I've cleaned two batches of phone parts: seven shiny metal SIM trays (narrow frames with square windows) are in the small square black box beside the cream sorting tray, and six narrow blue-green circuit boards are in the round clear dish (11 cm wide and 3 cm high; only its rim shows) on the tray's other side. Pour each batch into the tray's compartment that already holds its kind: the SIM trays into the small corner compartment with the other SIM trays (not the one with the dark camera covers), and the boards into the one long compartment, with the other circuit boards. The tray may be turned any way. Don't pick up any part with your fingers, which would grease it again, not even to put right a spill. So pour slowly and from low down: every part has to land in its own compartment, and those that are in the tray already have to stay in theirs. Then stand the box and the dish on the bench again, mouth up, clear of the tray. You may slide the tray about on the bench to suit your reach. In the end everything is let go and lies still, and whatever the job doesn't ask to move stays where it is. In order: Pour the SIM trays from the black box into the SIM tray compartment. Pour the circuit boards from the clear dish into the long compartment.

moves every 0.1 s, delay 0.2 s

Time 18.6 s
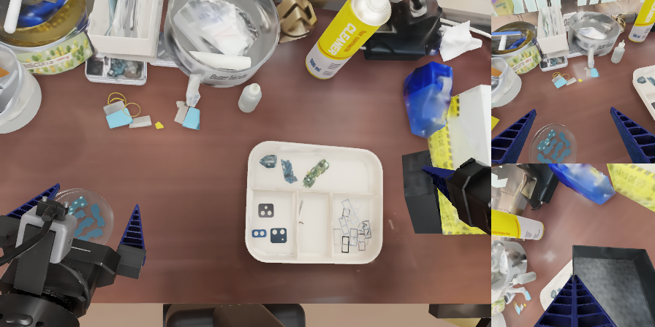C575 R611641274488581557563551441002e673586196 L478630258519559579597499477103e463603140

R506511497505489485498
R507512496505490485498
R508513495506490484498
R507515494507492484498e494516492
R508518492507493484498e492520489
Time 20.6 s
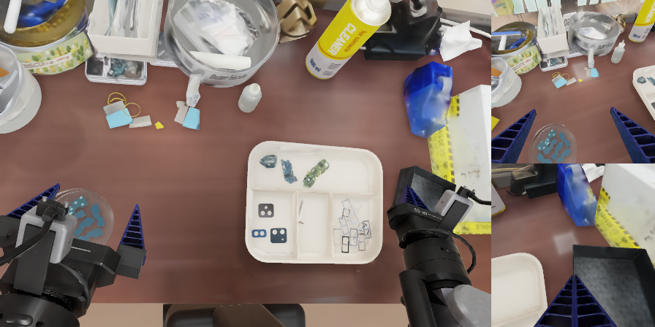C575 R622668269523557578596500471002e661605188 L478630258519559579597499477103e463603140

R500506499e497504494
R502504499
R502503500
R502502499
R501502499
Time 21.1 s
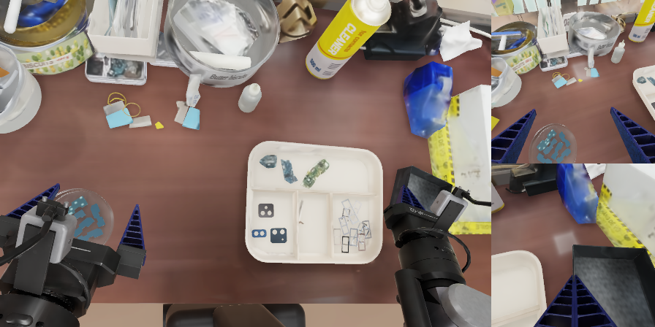C575 R622671269523557579596500472002e660606187 L478630258519559579597499477103e463603140

R501502499
R501502499
R501502499
R501501499
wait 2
R500501499500500500529
R500501499500500500529
R499499501501500499521
R499498501501500500505
hold
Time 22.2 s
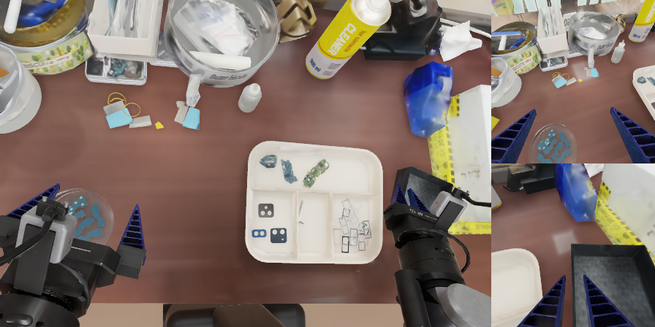C575 R623671268524557578596500471028e660606186 L478630258519559579597499477103e463603140

hold
hold
R498493494
R497486488
R494477478
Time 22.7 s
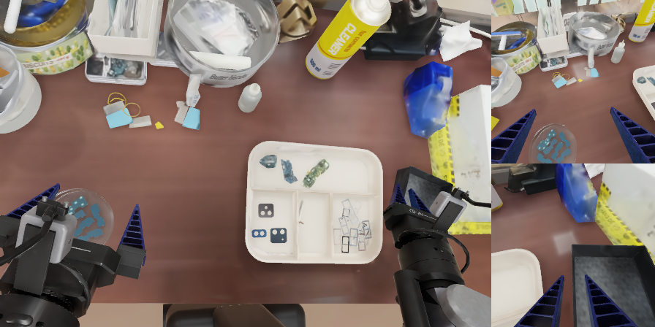C575 R622671268524557579596500471030e660606186 L478630258519559579597499477103e463603140

R491471471
R492482480
R497495493
hold
hold
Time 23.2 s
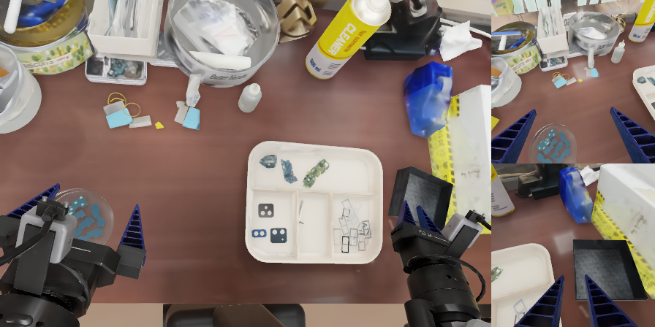C575 R619661259523557579596500471030e662605182 L478630258519559579597499477103e463603140

hold
hold
L498505498500499500460
L496511497500498500460
L496515495500497500460
L497513495500498500461
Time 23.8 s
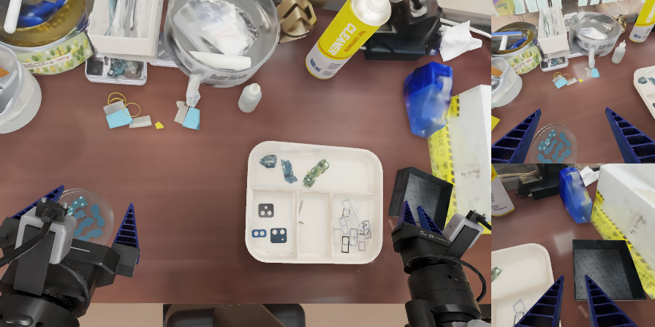C575 R619661259524557579596500471030e662605182 L478631258519558579597499478080e464603140

L498513494499498500473
L497514493499497500489
L498514493
L498514493500497500500
L498514493500497500500
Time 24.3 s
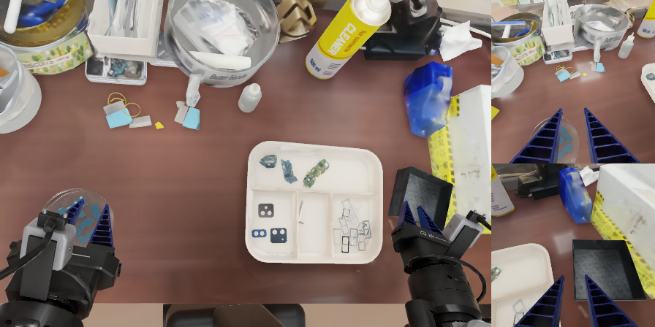C575 R620661259524557579596500471030e662605182 L476638255515558580598499482032e470604136

L499515492500497500500
L498515492
L499511494500498499500
L500510493500498499500
L501511491500497500500
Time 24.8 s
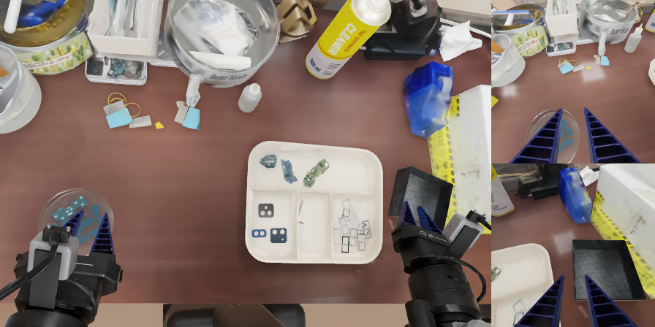C575 R620661259524557579596500471030e662605182 L475644252511558581599500487032e476604131

L501513490499497500500
L502513490500497500500
L501513490500497500500
L501513489499497500500
L501511491500497500500
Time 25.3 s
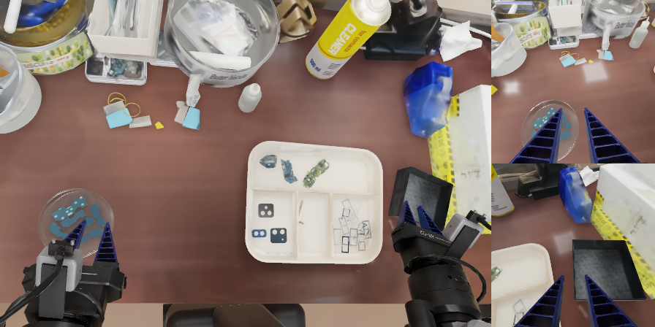C575 R620661259524557579596500471030e662605182 L475649248507557582600500491032e482604127

L501509492e501493493
L501508492499498500500e499492492
L502508491499498500500
L504506492500498500500
L502506492500498500500
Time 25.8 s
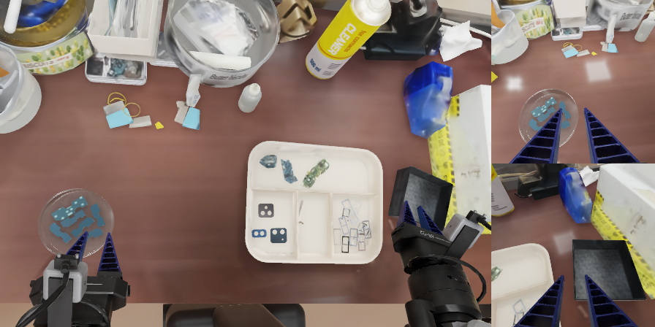C575 R620661259524557579596500471030e662605182 L475654244503558582600500496032e486602124

L502505493500498500500
L502505493500498500500
L502505494e498493495
L501504495500498500500e494493495
L502504495
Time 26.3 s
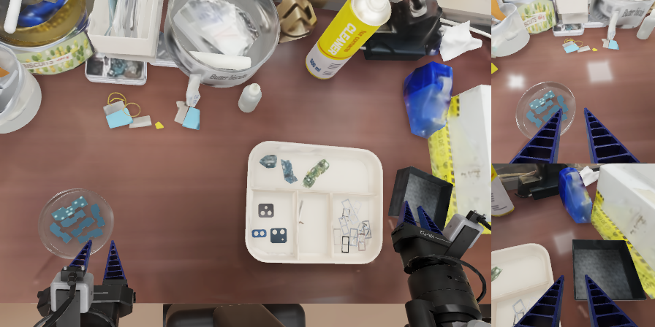C575 R620661259524557579596500471030e662605182 L476656241500557582600500499032e490600121

L503504495
L501503496500499500500
L501504495
L502503496500499500500
L501504495499498500500
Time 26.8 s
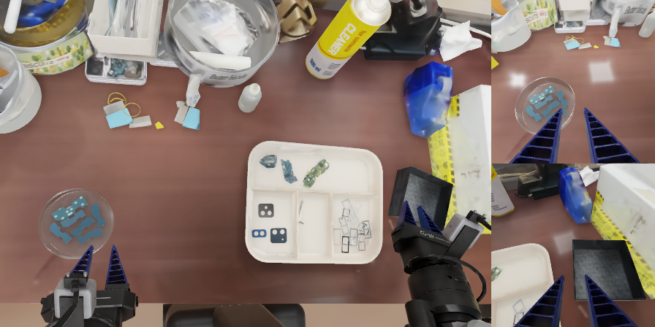C575 R620661259524557579596500471030e662605182 L476658239499557582600500502032e489598119

L501504496e498495497
L502503496e495494497
L503503495500499500500
L502504495
L501503497e497496498
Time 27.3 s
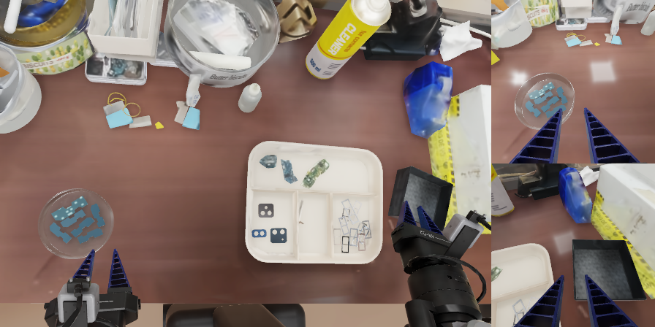C575 R620661259524557579596500471030e662605182 L477659237497557582600500504032e490597118

L500502498e495497499
hold
hold
hold
hold
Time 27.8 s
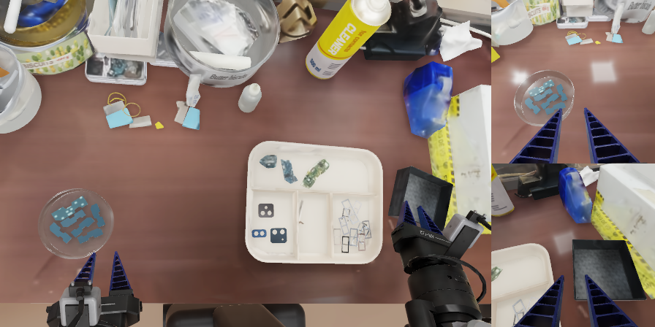C575 R620661259524557579596500471030e662605182 L477660236496557582600500505032e490596118

L500504504
L500508508
L500506508
L500507508
L499509510
L500510511
L500510511
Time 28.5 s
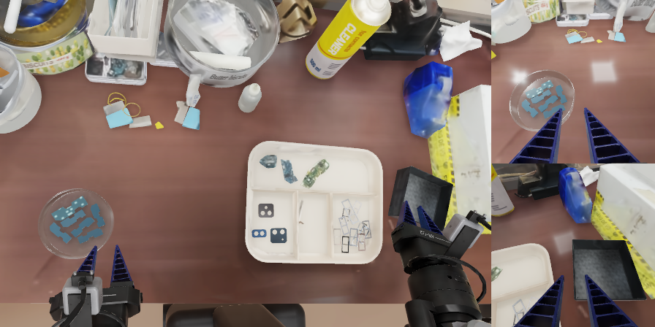C575 R620661259524557579596500471030e662605182 L477663239496557582600500505032e490600121

L500507508e492506507
L500507508e490505507
L500507509
L500507510
L500506509
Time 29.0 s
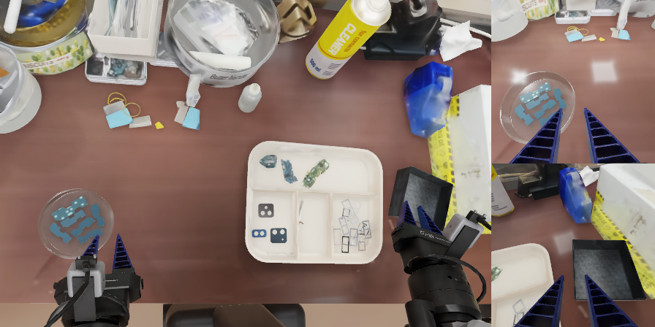C575 R620661259524557579596500471030e662605182 L477668243496558582600500505032e488604125

L500506508
L500505507
L500504505
L500503505
L500503506e493502505
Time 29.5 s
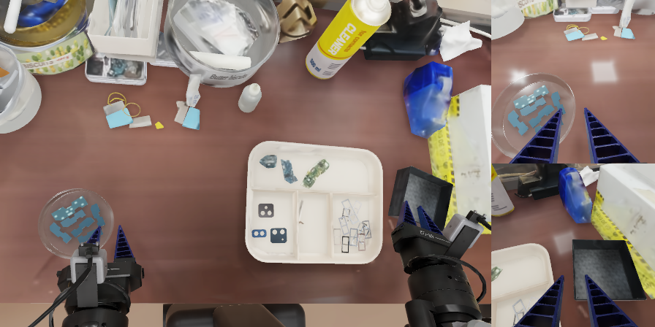C575 R620661259524557579596500471030e662605182 L477671246496558582600500505032e487607128

L500503506e492502505
L500503505
L500503505
L500502505
L500502505
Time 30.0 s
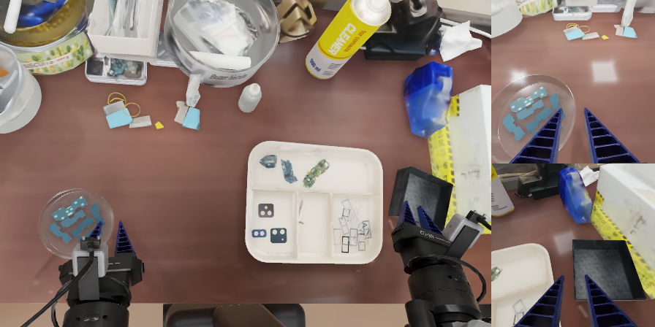C575 R620661259524557579596500471030e662605182 L476673248496558582600500505032e486608130

L500503505
L500503505
L500502504
L500502505
L500502505
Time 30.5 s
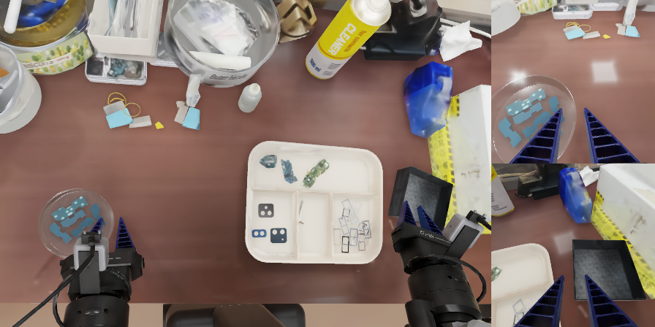C575 R620661259524557579596500471030e662605182 L476675250496558582600500505032e485609132

L501502505e493501504
L501501504e493500503
L501500502
hold
L500499501500500500469
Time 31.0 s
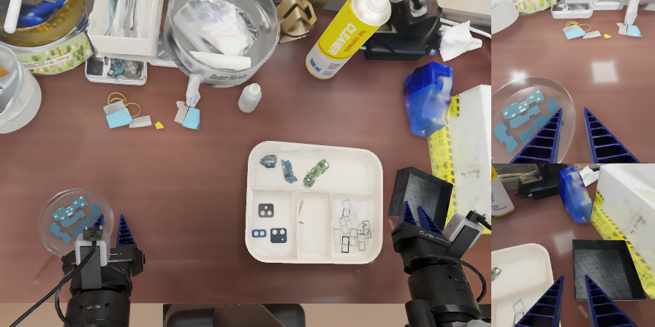C575 R620661259524557579596500471030e662605182 L476676251496558582600500505032e484610133

L500500501500500500469
L500500501500500500482
L500499501500500500495
L500499501500500500495
L500499501500500500495
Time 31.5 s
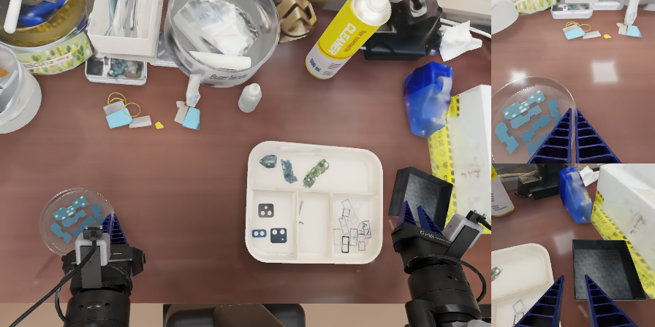C575 R620661259524557579596500471030e662605182 L476676252496558582600500505006e484610133

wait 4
L499493500
L499485500
L499473500
L499466499501499501495
L499477500
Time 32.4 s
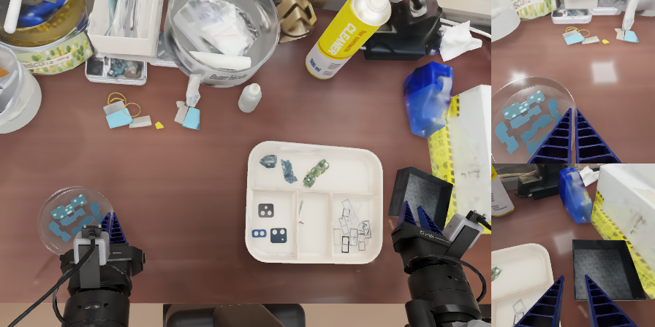C575 R620661259524557579596500471030e662605182 L477672252496558582600500505006e483609133

L499493499
L499501498
L499501498
L499501498
L499501498
hold
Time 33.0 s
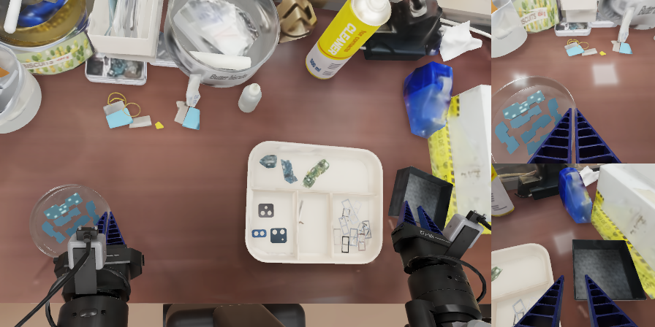C575 R620661259524557579596500471030e662605182 L476664252495557582600501505006e483608131

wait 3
L506500501499504499495
L513499501499507499495
L512499502500506500495
L513499502500507500495
L515499502500508500495
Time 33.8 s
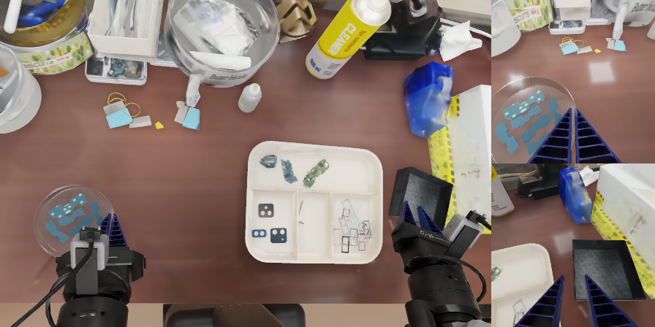C575 R620661259524557579596500471030e662605182 L479664252499558582600500501006e479606131

L516498502500509500495
L517499502500509500495
L513499503501508500495
L514499502500508500495
L515500501500508501495
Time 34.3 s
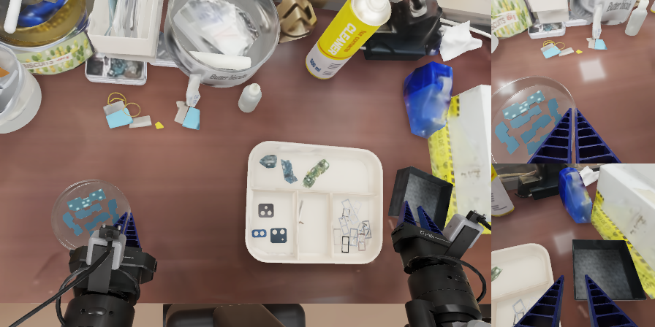C575 R620661259524557579596500471030e662605182 L486664252511557581599500487006e472603133

L517499502500509500495
L517499502500509500495
L512499502500507501495
L513500501500507500495
L515499502500509500495
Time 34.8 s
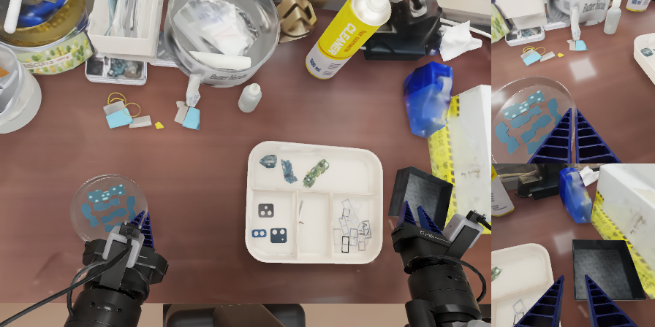C575 R620661259524557579596500471030e662605182 L493663253522558579596500474006e464600137

L516499502500509500495
L516499502501509500495
L513500501501507500495
L512501501500507501495
L514500501500509501495
